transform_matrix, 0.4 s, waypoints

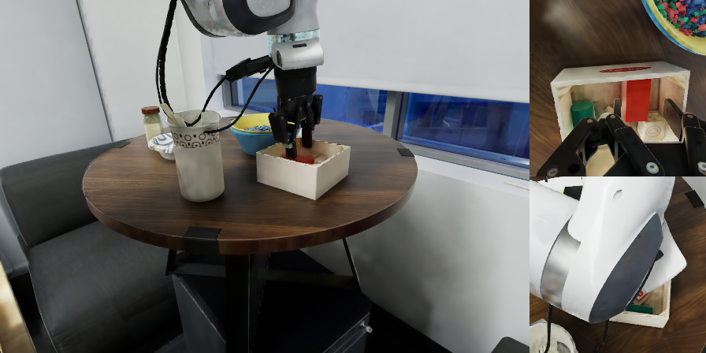R 605 -136 53, 13 1 -99, 99 4 13, 52. Camera 146 -492 256, 65 64 -41, 70 -72 -3
matrix: -0.044 0.990 0.131 0.605 0.999 0.043 0.013 -0.136 0.007 0.131 -0.991 0.053; gripper: 0.052

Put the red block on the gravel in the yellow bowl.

matrix: -0.044 0.989 0.140 0.606 0.999 0.043 0.007 -0.132 0.001 0.141 -0.990 0.027
